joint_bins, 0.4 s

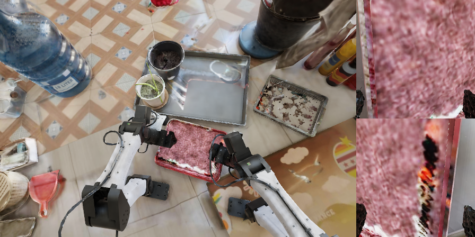R joints 35 67 39 -40 -9 45, 191 -65 82, 21 34 -92, -12 -92 -37, 90. L joints 5 72 45 -55 25 6, 218 174 85, 15 -42 -90, -9 -91 41, 90. Camera 51 19 891, 32 14 -94, 19 -98 -9

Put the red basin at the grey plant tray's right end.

132 137 117 148 129 132 246 123 132 115 147 127 123 245
